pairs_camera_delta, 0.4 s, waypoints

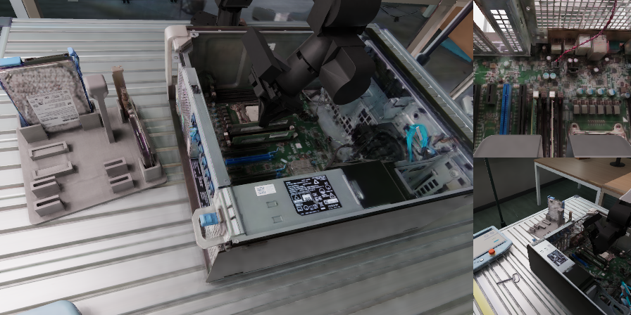R 55 -70 573, -66 54 52, -28 -82 50, 0. Camera 476, 18 -57 -80

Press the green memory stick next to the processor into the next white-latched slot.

position x=-1 y=+3 z=+5 rotation rx=-0.1 ry=+0.2 rz=+0.3
